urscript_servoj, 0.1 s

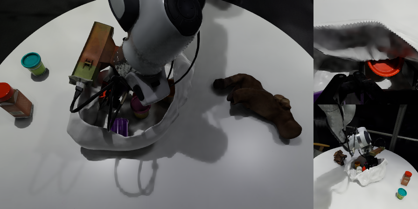R joints 4 68 -3 -66 -32 124 -56, 706 -79 34, -9 -49 -87, -98 18 0, 60. Camera 1008 52 563, -46 0 -89, -1 100 0
servoj([0.0669, 1.1895, -0.0545, -1.1577, -0.5589, 2.1576, -0.9839])
rq_move(74)

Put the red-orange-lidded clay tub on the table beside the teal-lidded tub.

servoj([0.0669, 1.1895, -0.0545, -1.1585, -0.5593, 2.1576, -0.9817])
rq_move(73)
